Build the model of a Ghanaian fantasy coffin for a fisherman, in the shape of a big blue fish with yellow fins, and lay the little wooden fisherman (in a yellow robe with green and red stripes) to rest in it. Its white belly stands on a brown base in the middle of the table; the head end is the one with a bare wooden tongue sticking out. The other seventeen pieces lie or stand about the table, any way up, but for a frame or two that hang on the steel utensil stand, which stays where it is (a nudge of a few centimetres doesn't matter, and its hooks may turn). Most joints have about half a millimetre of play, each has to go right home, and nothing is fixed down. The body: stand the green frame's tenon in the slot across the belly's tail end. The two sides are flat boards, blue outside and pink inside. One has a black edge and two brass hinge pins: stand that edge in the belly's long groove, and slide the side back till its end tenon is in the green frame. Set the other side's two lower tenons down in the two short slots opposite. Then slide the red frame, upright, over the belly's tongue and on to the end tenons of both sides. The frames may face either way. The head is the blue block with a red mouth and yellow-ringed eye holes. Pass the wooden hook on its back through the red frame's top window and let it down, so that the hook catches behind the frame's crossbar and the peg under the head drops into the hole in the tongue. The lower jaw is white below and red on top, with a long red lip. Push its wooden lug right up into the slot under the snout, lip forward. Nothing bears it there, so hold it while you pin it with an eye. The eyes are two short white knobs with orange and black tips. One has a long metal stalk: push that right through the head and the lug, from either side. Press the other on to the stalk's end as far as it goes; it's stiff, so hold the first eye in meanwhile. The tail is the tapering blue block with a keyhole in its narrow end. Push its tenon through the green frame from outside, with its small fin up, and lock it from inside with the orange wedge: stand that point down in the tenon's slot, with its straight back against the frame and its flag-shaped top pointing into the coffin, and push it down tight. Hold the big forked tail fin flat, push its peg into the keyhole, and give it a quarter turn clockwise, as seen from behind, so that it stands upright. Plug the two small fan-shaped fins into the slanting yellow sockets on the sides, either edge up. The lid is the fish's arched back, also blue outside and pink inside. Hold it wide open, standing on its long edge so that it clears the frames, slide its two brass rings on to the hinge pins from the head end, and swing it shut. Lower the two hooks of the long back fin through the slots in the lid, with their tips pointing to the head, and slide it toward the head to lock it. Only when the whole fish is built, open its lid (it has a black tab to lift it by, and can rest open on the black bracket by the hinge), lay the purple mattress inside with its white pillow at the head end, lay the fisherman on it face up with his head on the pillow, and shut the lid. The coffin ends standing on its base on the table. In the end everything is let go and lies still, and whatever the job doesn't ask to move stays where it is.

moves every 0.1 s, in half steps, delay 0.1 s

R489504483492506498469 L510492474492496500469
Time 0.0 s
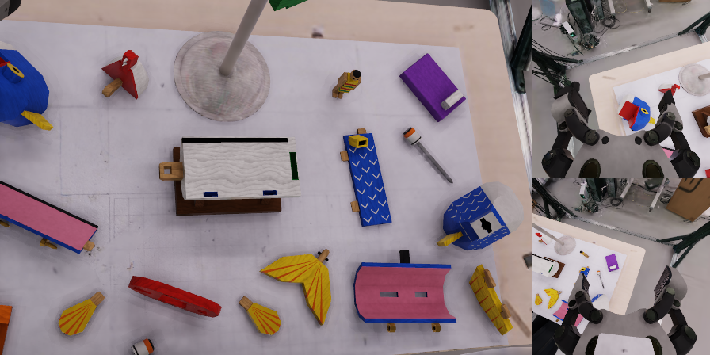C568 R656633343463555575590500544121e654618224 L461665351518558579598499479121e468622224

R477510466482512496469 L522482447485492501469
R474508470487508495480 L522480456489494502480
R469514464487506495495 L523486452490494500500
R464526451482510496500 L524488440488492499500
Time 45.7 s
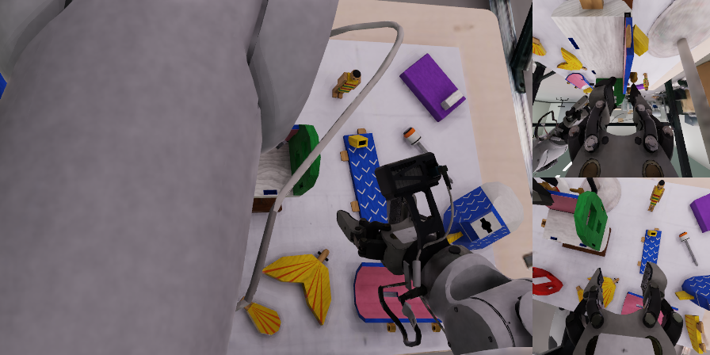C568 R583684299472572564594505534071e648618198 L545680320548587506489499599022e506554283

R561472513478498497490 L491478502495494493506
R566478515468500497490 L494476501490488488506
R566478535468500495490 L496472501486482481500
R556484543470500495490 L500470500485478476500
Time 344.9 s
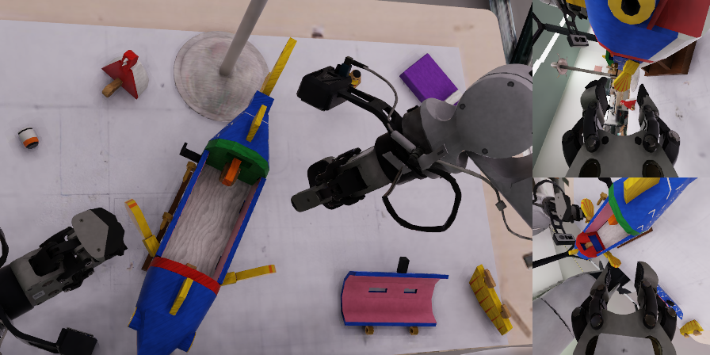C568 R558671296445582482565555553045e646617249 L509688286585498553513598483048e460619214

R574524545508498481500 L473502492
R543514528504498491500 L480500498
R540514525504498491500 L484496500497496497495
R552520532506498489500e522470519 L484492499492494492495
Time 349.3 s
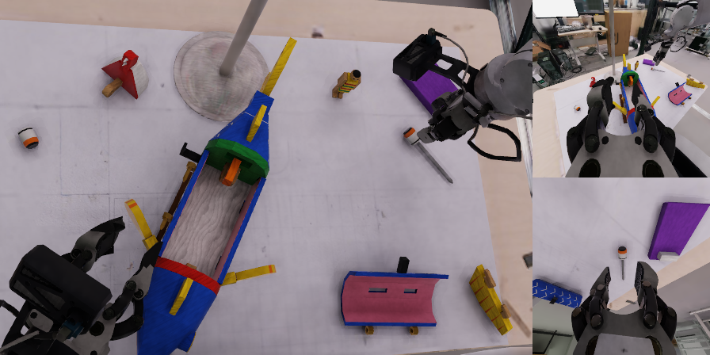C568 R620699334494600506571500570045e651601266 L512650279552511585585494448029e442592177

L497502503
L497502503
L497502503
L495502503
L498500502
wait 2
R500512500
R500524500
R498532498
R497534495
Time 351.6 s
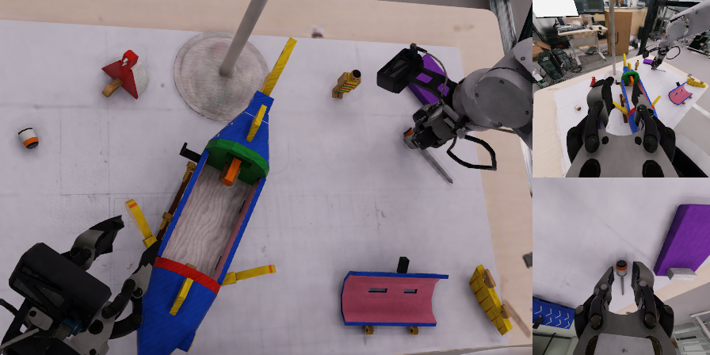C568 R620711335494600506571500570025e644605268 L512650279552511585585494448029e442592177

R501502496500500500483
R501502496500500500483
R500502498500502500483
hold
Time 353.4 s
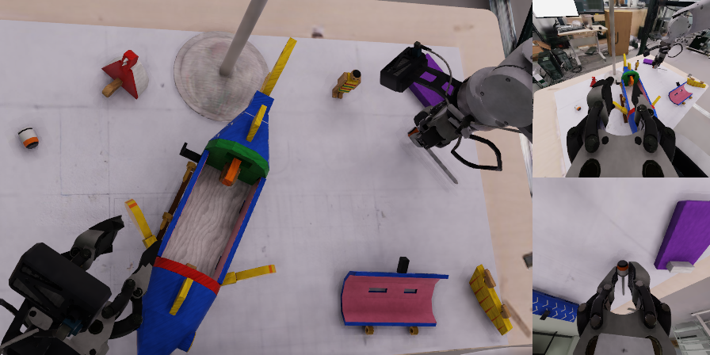C568 R619707334494600506571501570018e648604266 L512650279552511585585494448029e442592177

R467450493505508522490
R451442483506510528490
R440434476507512532490
R426430473506510536490
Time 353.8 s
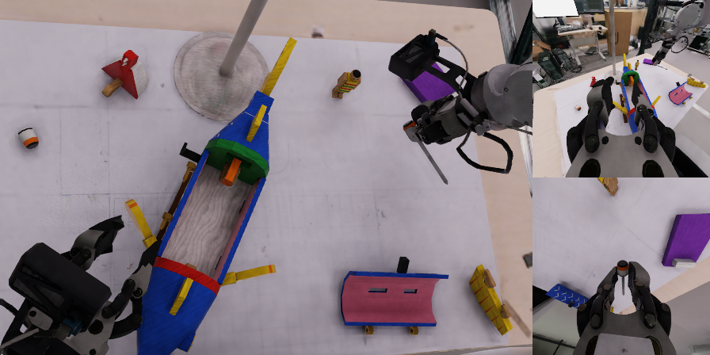C568 R610696331477597510575511566018e656602261 L512650279552511585585495448029e442592177

R424430471507510534490
R421432468507510532490
R418434465507510534490
R416438465507510534490
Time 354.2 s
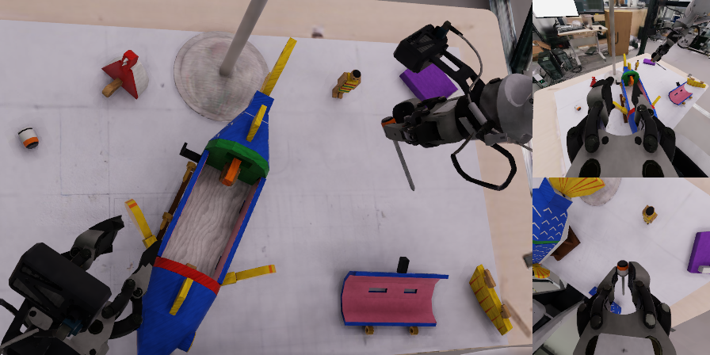C568 R593682326454587517575527560018e663601253 L512650279552511585585495448029e442592177

R414440465507510532490
R412440464506510530490
R410442462505510532490
R421450468506508528490
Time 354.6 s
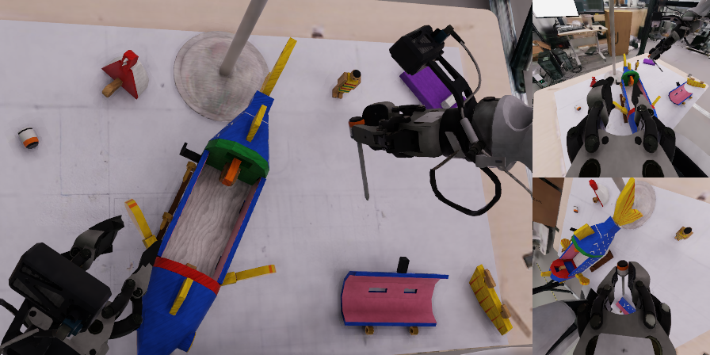C568 R574670319437573526572542556018e666601247 L512650279552511585585495448029e442592177

R435462471504506521490
R438462476504506521490
R458474485503504515490e491520484
R459476483503504515490e488522481
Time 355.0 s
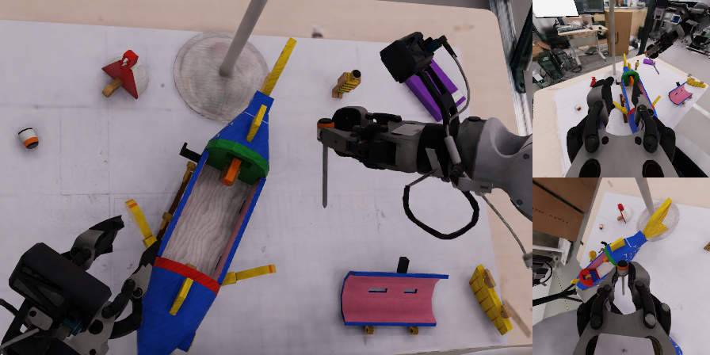C568 R561662314428562531567551554018e665604243 L512650279552511585585495448029e442592177

R449470483504506519490
R434464475503506523490
R458478485503504515490
R459478483503504515490
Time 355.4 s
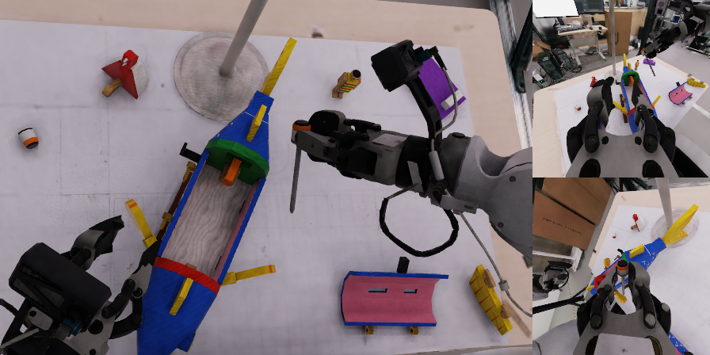C568 R552656310422551536562558552018e662609240 L512650279552511585585495448029e442592177

R447470482504506519490
R432464473505506526490
R459480483503504515490
R459482481501504515490
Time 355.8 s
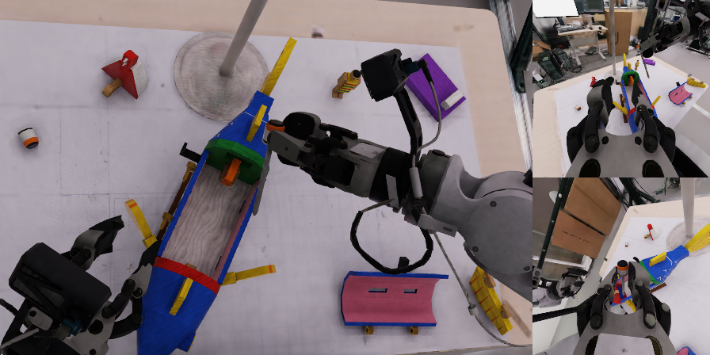C568 R543651308418540541557564552018e659612237 L512650279552511585585495448029e442592177

R447472482503508523490
R440472475503506525490
R446478476503506523490
R456482484504506521490
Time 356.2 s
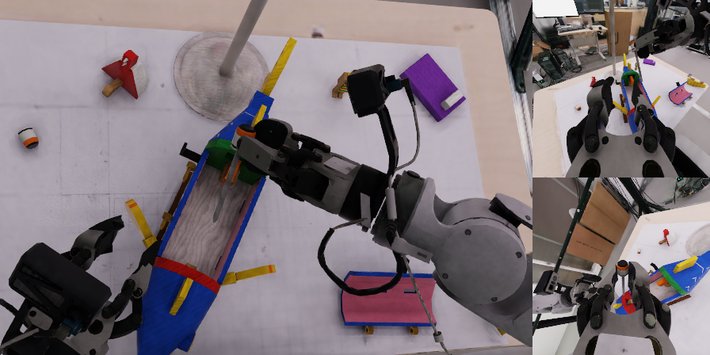C568 R532645304415526546549571551018e654618234 L512650279552511585585495448029e442592177

R461488483502504517490
R470492487503504513490
R479494491502504509490
R483496494500504508490
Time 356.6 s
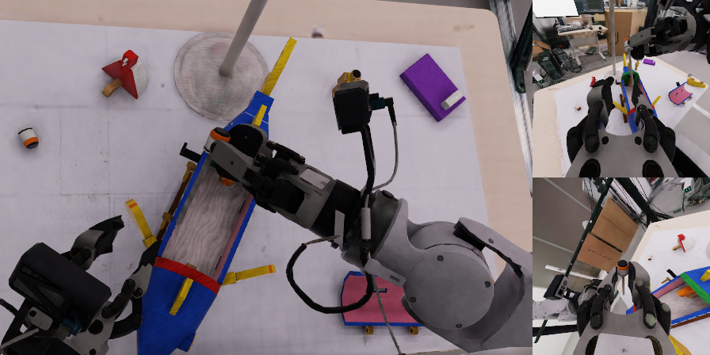C568 R526642301414515549542575551018e649622231 L512650279552511585585495448029e442592177

R485494495500502508490
R485496495502502509490
R486496497502502509490
R485498495500502508490
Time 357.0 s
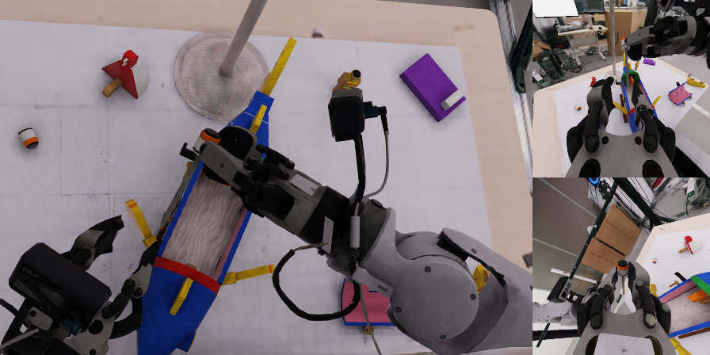C568 R523641300414510551539577551018e646623229 L512650279552511585585495448029e442592177

R485496495502504509490
R489496495501502506490
R493500496
hold
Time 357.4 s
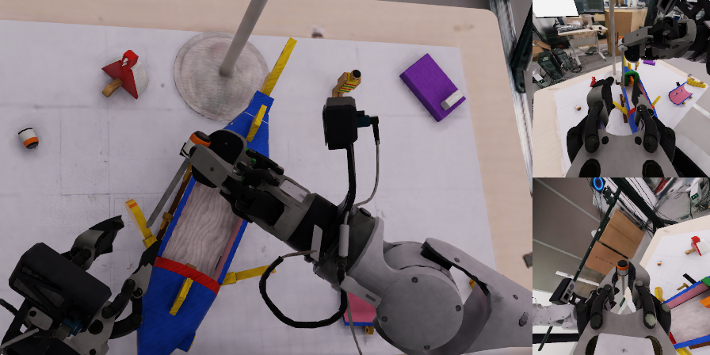C568 R521640299415505552536579550018e644624228 L512650279552511585585495448029e442592177

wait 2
L504502509
L510504521
L515502526
L517502524
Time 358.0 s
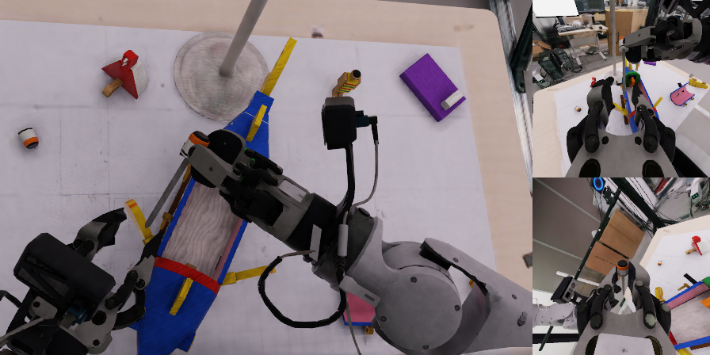C568 R520640299415505552535579550018e643625228 L513650282552511585585495448029e443594178

L512502513
L510502510
L512504513
L511502515
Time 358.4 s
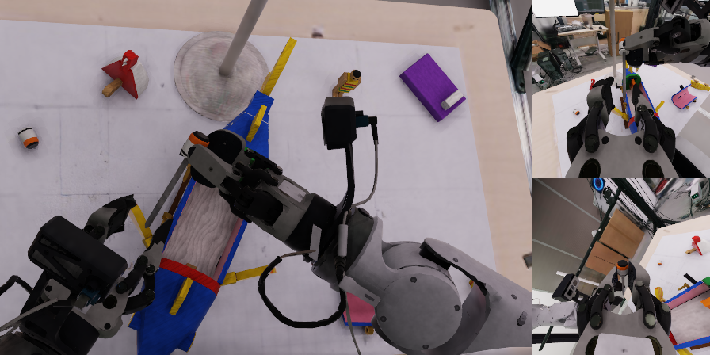C568 R520640299415505552535579550018e643625228 L515651285552511585586495448029e444597179

L507502508
L507502508
L510502510
L512502513
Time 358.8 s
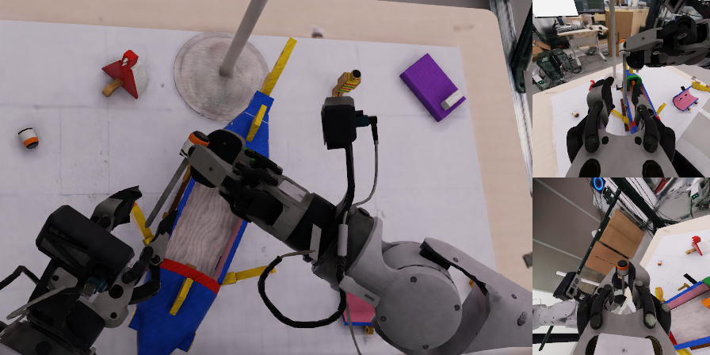C568 R520640299415505552535579550018e643625228 L516651287552511585586495448029e445599180

L510502510
L507502506498500500471
L504502501498500500471
L502498498500500500484
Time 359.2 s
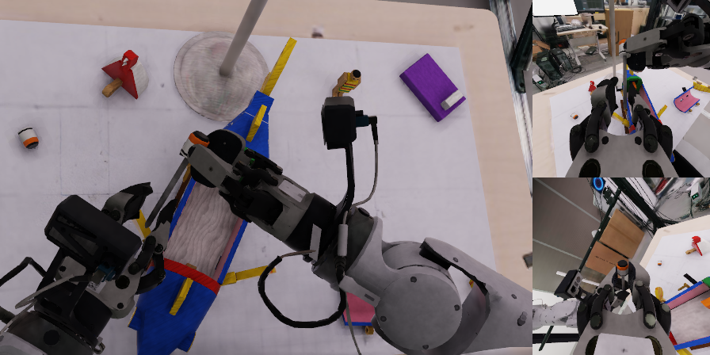C568 R520640299415505552535579550018e643625228 L517652289552512585585494448011e446600181

hold
hold
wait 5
R502500500500500500515
R502500500500500500515
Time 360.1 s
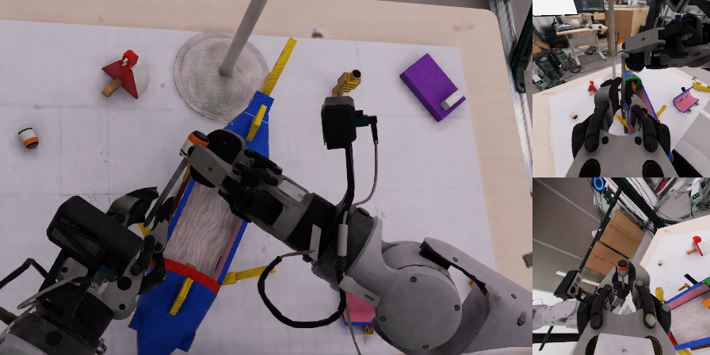C568 R520640299415505552535579550018e643625228 L517652289552512585586494448005e446600181

R500500500500500500512
hold
hold
hold
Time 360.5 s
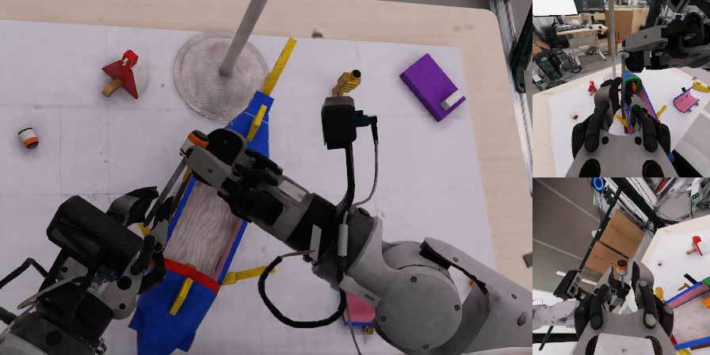C568 R520640299415505552535579550031e644624228 L517651289552512585586495449005e446600181

hold
R512500492
R523498487
R531498482
R533498483
R533498483
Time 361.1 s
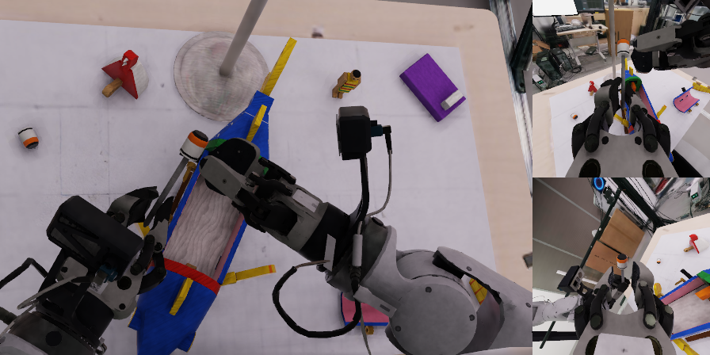C568 R524640296415505552535579551031e648623226 L517651289552512585586495449005e446600181

R533498483
R534496483503496495509
R536496483506490491509
R545490483512482484506 L511492498505508505496
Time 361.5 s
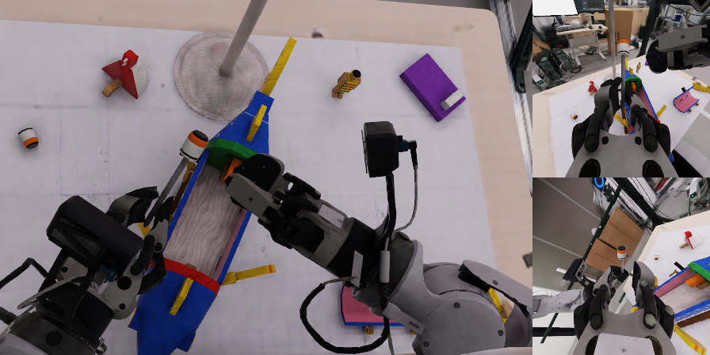C568 R531640293414506550536577552037e654618225 L517651289552512585586494449005e446600181

R551490483515476481500 L521482498508516512496
R556484488517474479500 L533476497513522517496
R557484492517474477500 L544474493514524519496
R555480494518474475500 L551478493514526521496
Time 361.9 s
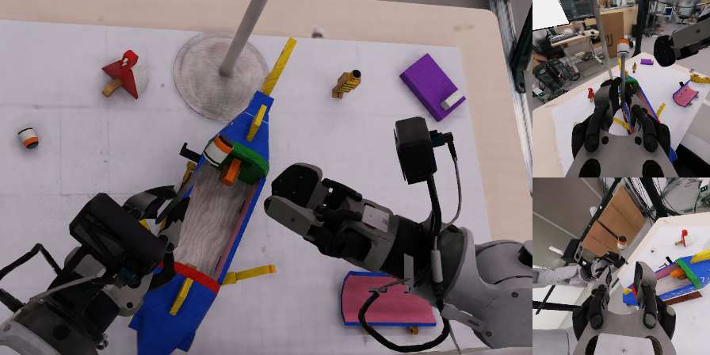C568 R540638288407514535535567565040e665608228 L522648288560512579579507439005e443599184

R552480497518474475500 L553478491514526521496
R549480499519474478500 L555484494516526520496
R549480501519474478500 L557486492516526520496
R547482502517474477500 L555492494514526521496
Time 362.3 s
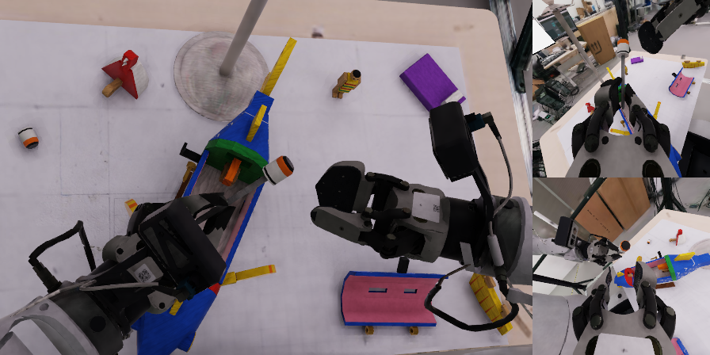C568 R550635286405526519531553579040e674597233 L532645286572515568563525427005e441600189

R544480504517474477500 L555496492514526519496
R540482505517474477500 L550502495516526520496
R538484504517474479500 L546506496514524519496
R521488505513486488500 L527504500510514512496
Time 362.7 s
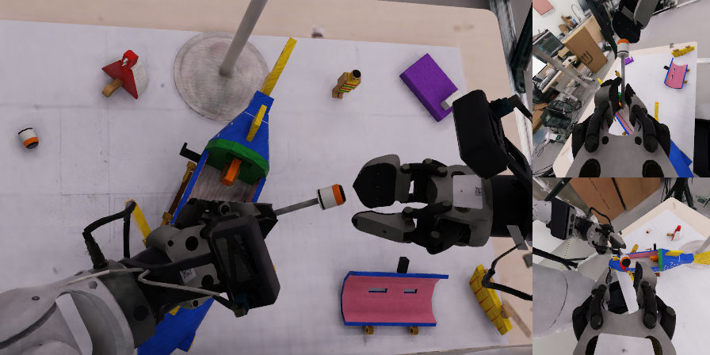C568 R559633285409540504521540589040e677588236 L543645284581520554543542420005e441603196

R521492507513486488500 L521506498508512510496
R527496500512478482500 L519512496508514512496
R521492507511486488500 L515508499505510507496
R516494510510488490500 L506504501
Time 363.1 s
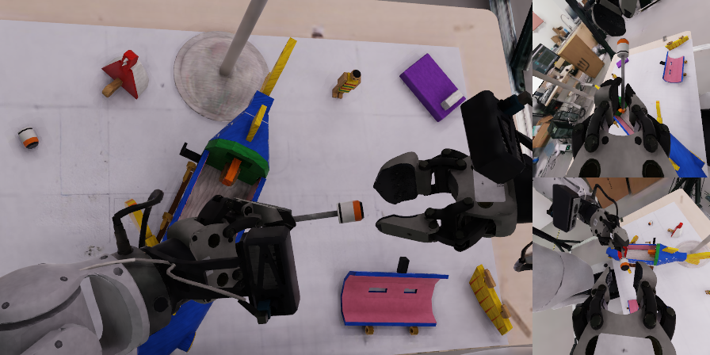C568 R563632285413550496513531594040e678586238 L547647284585524548532549419005e442605200

R518500502509486488500
R515498505508486490500
R510498502508490492500
R510500502508490492500
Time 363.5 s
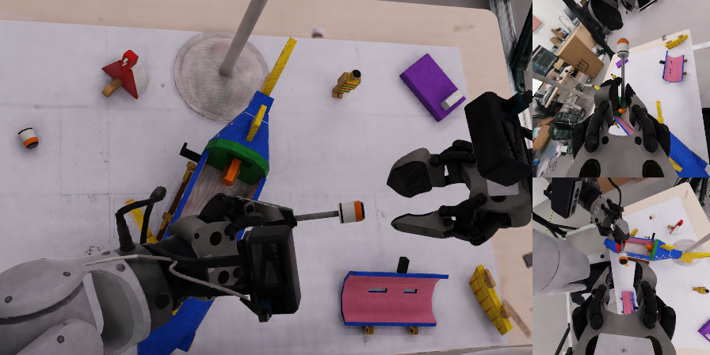C568 R567632286418557491506524597040e678585240 L547647284585524547531550419005e442605201

R511502498508486490500
R510502500508486492500
R504500501505494497500
hold
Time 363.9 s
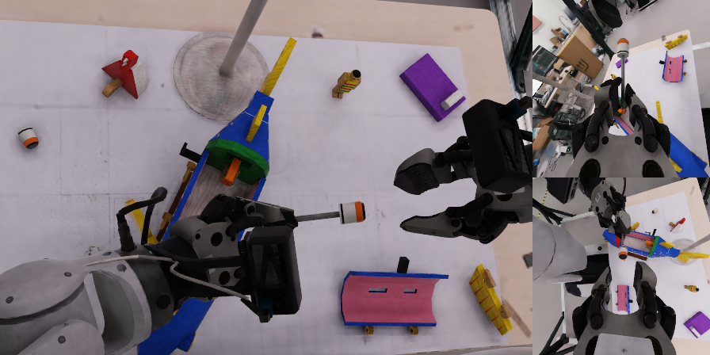C568 R569633285423562487499519598040e677586241 L548647284585524547531550419005e442605201

hold
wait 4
R490506500
R482512498
R477516495
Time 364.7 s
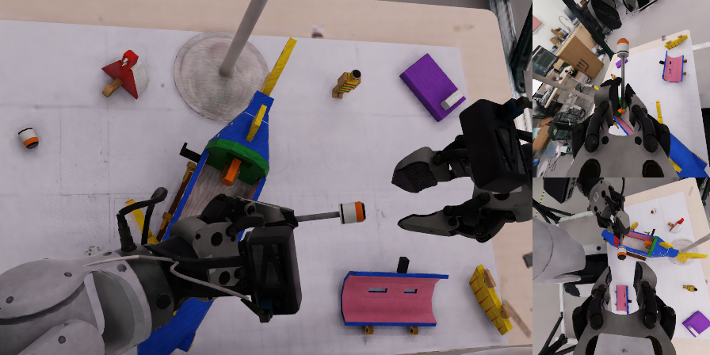C568 R568633286423563488500518598040e677586242 L548647284585524547531550419005e442605201

R477518495
R484512497
R486510497
R488512499
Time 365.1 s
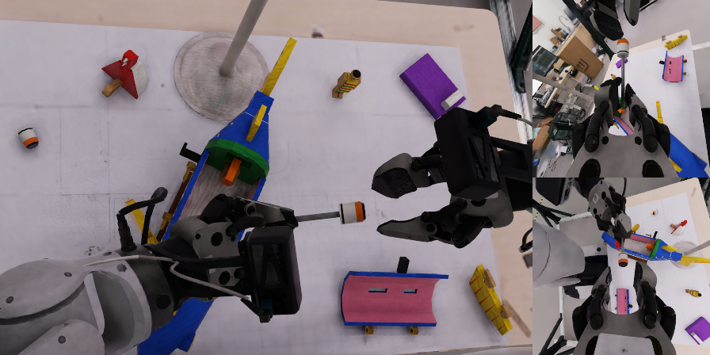C568 R564636285423562488499518598040e675590243 L548647284585524547531550419005e442605201

R486512497
R492506498
R492506500498500502500
R490508500
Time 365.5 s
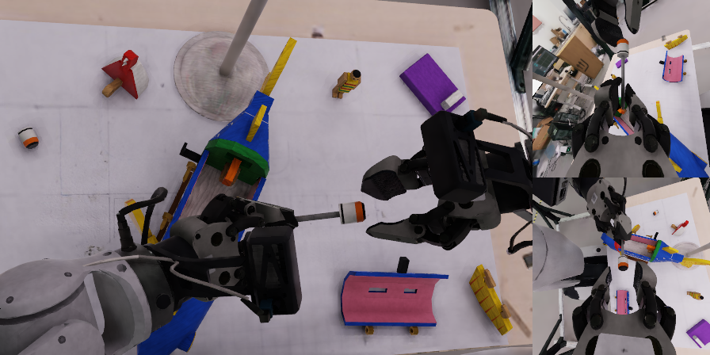C568 R562638284423562488499518598040e673592244 L548647284585524547531550419005e442605201

R486510497
R488510497
R492506498498500500460
R498504502498500500460
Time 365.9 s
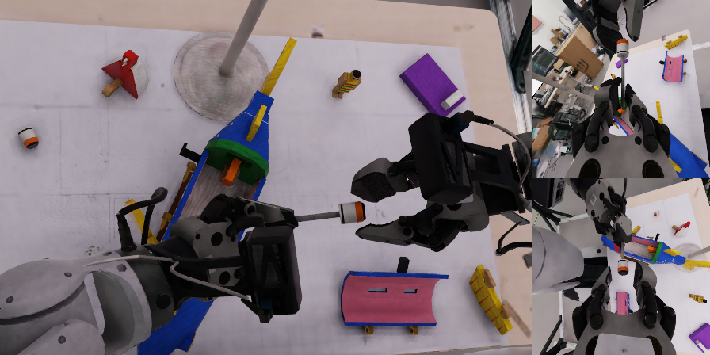C568 R560639284423562487499519598034e672594244 L548647284585524547531550419005e442605201

R500500502500500500473
R500500502500500500482
R500500502500500500482
R500500502500500500482
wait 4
L500500500500500500515
L500500500500500500515
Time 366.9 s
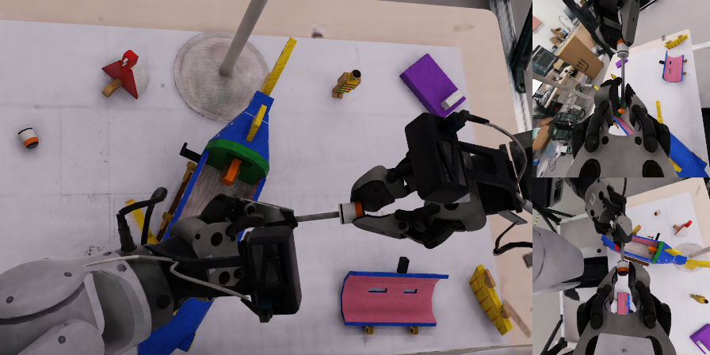C568 R560640284423562487499520598018e672594245 L548647284585524547531550419006e442605201

L500500500500500500511
hold
hold
hold
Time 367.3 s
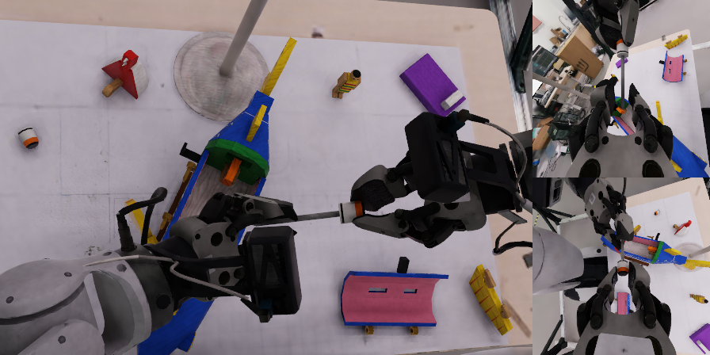C568 R560640284423562487499520598018e672594245 L548647284585524547531550419018e442605200

hold
L489496494
L476492487
L469492483
L469494483
L469492483
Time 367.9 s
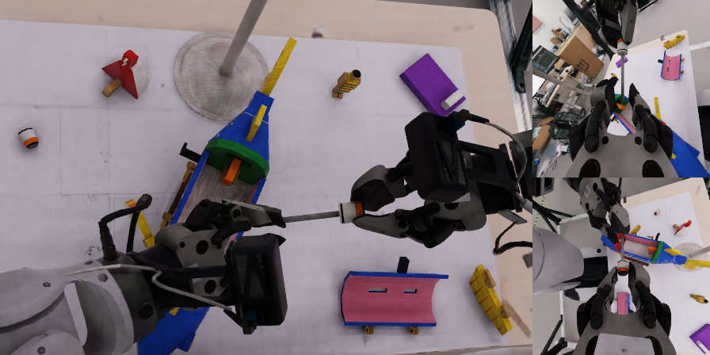C568 R560640284423562487499520598018e672594245 L543646281585524547531550419018e438601199

L469492485
L473498492505504505521
L478502499508510510521
R499506485494508507490 L476506509511516515513
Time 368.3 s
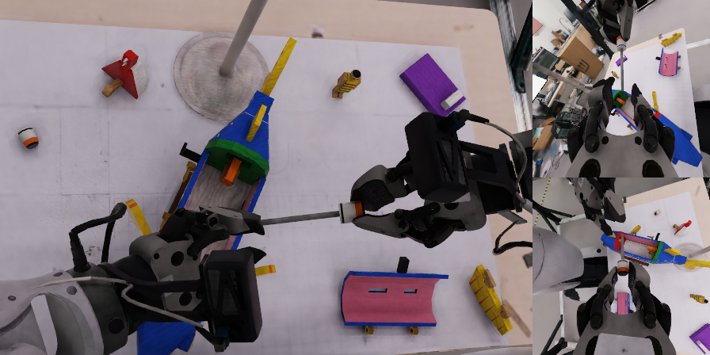C568 R560640284423562487499520598018e672594244 L538645279586525545528552419032e434595199

R498514471487516513490 L471510518516520520500
R503534449482518517490 L472514527518522522500
R505544440482520518490 L474514527518522520500
R506536452486514509490 L481508520512514513500
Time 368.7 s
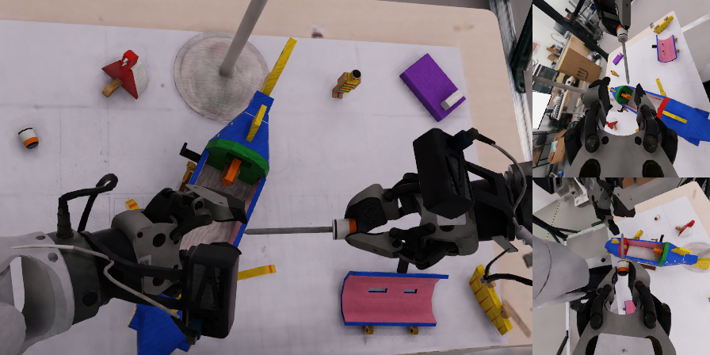C568 R559642279415551492508527596018e675593238 L534647282588532535508563423039e432593204

R504542452486512507490 L484510519510512512500
R499544451487516513490 L484512519511516515500
R503552441483514513490 L483512523513516515500
R505554442483514511490 L484510525513516515500
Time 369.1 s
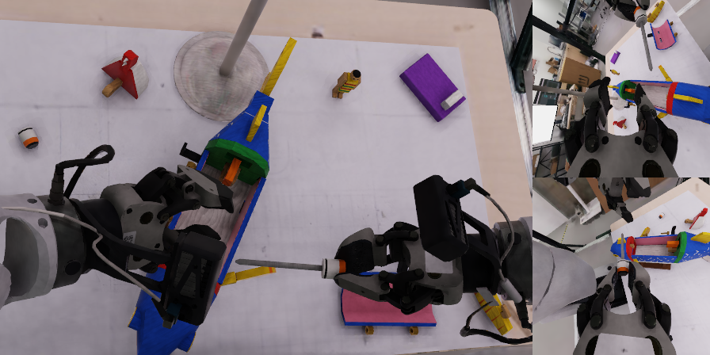C568 R558648271410544497514535592018e677591232 L530649285588537529495568427039e432593208

R504558446483514511490 L484512525511516515500
R503560441483514513490 L484512527511516515500
R502538462490510508490 L490508518506508510500
R500540461488510508490 L492508519508508508500
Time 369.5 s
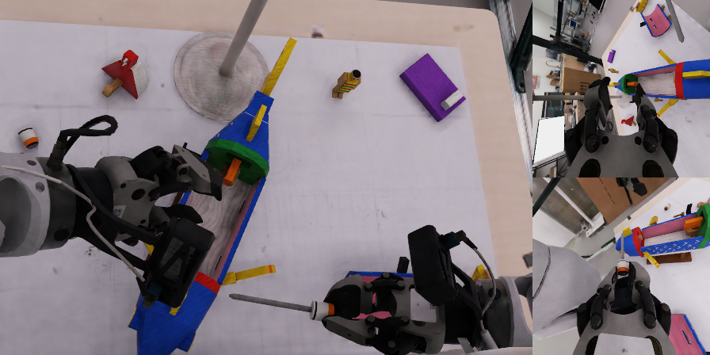C568 R559659260406535503520547586018e676594226 L527651290587545521478573435039e432594215

R499546459487514512490 L489514522510514512500
R500562443485514513490 L485514530511516515500
R500540461490508508490 L489506520508510508500
R500542463488510508490 L489508520508510510500
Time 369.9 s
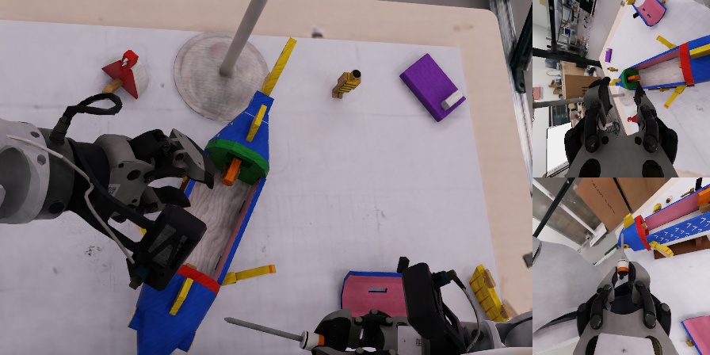C568 R559668253404528509523555580018e674598221 L525653294585550517467575443039e433595220

R498548463487514513490 L488516526511514515500
R499560449485514513490 L487514532513516515500
R498558454485516513490 L486518538515520518500
R497558458482518515490 L482522545516524520500
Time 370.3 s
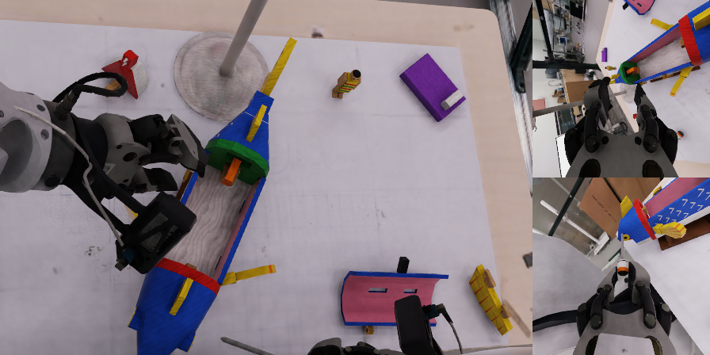C568 R559677247403520517526563573018e669604217 L522657299581558512453575453039e435596226

R498538471488510510490 L483522551518524520500
R497514485 L482524553520524523500
L483526551518524522500
L483524551518524520500
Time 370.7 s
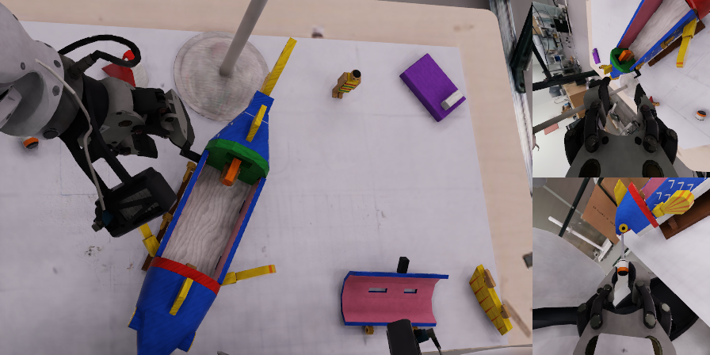C568 R559683242404516522526569567018e665609213 L519662308572569506435571473039e439596237

L483526551518524522500
L484526552518524522500e521472564
L486526552518526522500e520466566
L480528553519526525500
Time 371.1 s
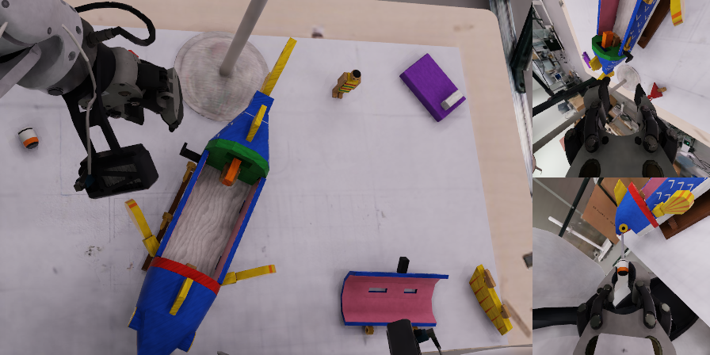C568 R559683242404516522526569567018e665609213 L516668318562579503421562495039e443593248

L483526549520524523500
L486526546518524522500
L486528546518524522500e531468554
L486528546518524522500e533462554
